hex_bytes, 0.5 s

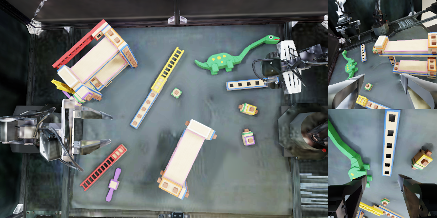R 292 724 188, -36 93 5, 13 10 -99, 53. L -178 565 6, 92 39 0, -13 31 -94, 54. Camera 862, -6 99 10, 100 6 0

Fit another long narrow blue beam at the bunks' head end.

A148658E972390889F1CB8008008008008008001C7
